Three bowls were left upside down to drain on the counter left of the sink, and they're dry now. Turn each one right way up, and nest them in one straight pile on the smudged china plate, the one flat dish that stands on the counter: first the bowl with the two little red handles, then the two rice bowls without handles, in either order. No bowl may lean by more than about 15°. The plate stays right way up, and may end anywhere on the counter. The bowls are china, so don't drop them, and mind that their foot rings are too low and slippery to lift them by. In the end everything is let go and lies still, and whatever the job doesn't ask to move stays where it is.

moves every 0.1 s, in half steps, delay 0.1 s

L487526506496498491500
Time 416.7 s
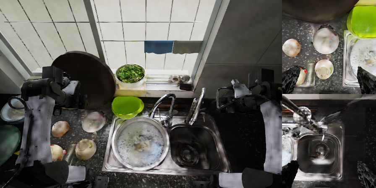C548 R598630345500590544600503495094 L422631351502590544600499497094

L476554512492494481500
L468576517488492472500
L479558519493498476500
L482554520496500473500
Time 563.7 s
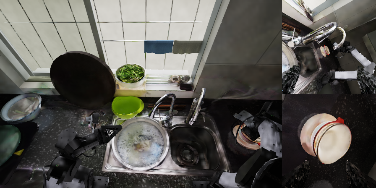C548 R644668336544585529574448543059 L476632321587503549525411461094

R508490494
R508490494
R507490495
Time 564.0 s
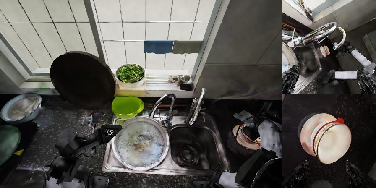C548 R644668336544585529574448543059 L476632321587503549525411461094

done
